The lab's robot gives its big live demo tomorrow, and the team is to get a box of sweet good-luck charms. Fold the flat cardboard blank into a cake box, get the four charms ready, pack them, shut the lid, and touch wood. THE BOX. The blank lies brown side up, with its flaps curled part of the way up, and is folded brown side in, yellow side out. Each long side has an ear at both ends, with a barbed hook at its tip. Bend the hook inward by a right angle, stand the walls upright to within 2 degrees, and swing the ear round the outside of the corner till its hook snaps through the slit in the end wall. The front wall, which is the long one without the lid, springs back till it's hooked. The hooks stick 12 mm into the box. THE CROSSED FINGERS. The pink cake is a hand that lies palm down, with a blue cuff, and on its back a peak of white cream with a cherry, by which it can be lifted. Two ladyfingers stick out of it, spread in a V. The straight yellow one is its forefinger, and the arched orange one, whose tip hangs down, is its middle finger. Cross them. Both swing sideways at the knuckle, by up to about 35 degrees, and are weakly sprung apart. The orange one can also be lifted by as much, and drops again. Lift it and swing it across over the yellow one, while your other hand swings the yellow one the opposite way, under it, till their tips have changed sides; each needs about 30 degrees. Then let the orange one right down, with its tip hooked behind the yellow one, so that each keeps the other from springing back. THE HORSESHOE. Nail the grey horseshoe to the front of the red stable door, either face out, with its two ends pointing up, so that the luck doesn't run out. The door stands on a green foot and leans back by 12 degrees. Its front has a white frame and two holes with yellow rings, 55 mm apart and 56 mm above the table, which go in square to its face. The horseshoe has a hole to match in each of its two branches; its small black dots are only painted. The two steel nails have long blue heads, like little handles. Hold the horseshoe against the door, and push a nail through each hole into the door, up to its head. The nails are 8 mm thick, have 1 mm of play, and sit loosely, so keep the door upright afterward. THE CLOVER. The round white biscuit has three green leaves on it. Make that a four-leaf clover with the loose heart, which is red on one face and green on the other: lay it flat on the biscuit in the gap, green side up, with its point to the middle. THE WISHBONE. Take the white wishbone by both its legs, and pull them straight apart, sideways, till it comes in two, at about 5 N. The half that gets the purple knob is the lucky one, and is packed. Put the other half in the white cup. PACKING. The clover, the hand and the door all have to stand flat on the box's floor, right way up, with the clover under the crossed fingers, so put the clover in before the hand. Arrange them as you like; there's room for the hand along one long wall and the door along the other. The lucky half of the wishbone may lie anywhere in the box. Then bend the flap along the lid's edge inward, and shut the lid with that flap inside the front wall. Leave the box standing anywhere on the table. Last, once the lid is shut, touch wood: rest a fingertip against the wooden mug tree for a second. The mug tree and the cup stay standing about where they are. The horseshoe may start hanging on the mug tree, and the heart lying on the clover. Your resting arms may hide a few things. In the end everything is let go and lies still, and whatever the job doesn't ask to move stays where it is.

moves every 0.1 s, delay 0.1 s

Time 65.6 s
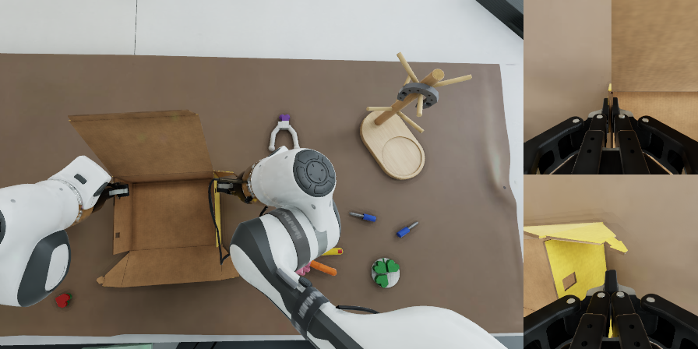C581 R485673264458591502591542496000e577569175 L414669267498597525600500505006e401556145

R521490501 L502500498
R514490504 L502500498
R511491506 L502500498
R507492508 L502500498
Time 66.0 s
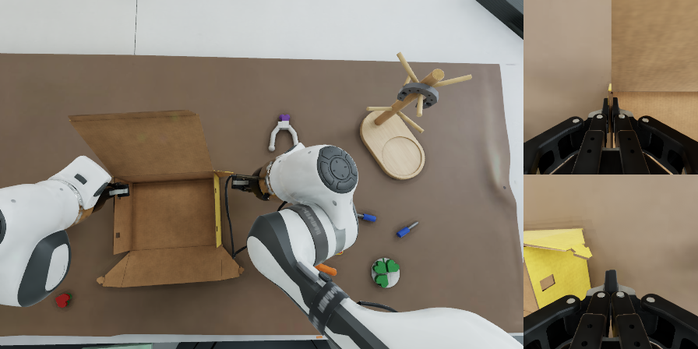C581 R492672266459591503591542496000e579568173 L414669267498597525600500505006e401556145

R504492508 L502500498
R500492508 L502500498
R498491510 L502500498
R496491511 L501500499
